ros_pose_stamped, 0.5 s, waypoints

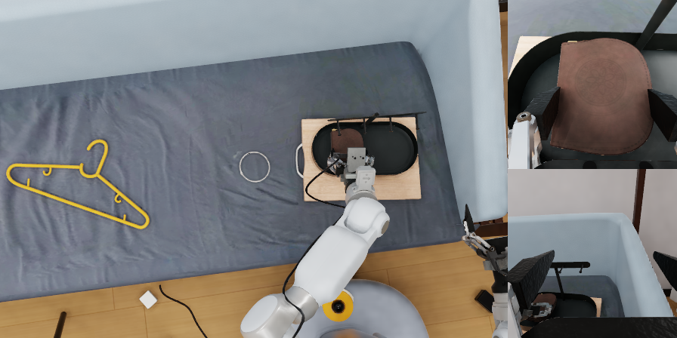R 373 -271 361, 100 3 -1, 3 -100 -6, 97. L 584 -56 53, 71 -8 -70, -11 -99 1, 77. Camera 325 245 1459, 17 -3 -99, -13 -99 0
right_pose: {position: {x: 0.3727, y: -0.2714, z: 0.3605}, orientation: {x: -0.710, y: 0.010, z: -0.704, w: 0.030}}
right_gripper: {position: 0.0974}
left_pose: {position: {x: 0.5842, y: -0.0560, z: 0.0529}, orientation: {x: 0.920, y: -0.048, z: 0.389, w: 0.024}}
left_gripper: {position: 0.0773}

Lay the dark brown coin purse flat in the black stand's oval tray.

left_pose: {position: {x: 0.5843, y: -0.0574, z: 0.0395}, orientation: {x: 0.920, y: -0.051, z: 0.388, w: 0.023}}
left_gripper: {position: 0.0973}
